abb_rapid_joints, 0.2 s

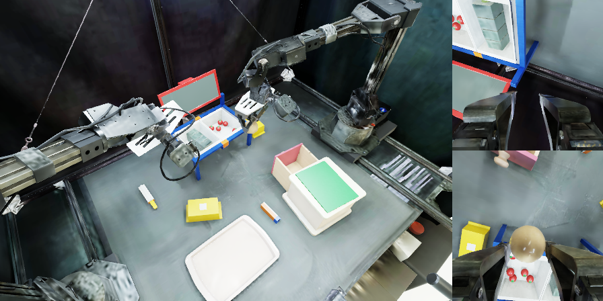R joints -26 5 11 4 71 -133, 156 -118 157, -3 5 -100, -29 95 6, 42. L joints 23 -7 25 35 46 83, 243 135 213, 56 -26 -78, -8 93 -37, 27. Camera -246 265 681, 53 -38 -76, -59 -81 0
T_ROB_R: MoveAbsJ [-25.8,4.8,11.5,3.5,71.1,-133.0], vmax, fine, tool0;
T_ROB_R: g_MoveTo 42.4;
T_ROB_L: MoveAbsJ [23.4,-6.8,25.4,34.6,46.4,83.1], vmax, fine, tool0;
T_ROB_L: g_MoveTo 26.7;

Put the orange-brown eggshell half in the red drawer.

T_ROB_R: MoveAbsJ [-22.0,0.5,16.6,2.7,70.1,-124.0], vmax, fine, tool0;
T_ROB_R: g_MoveTo 35.5;
T_ROB_L: g_MoveTo 25.8;
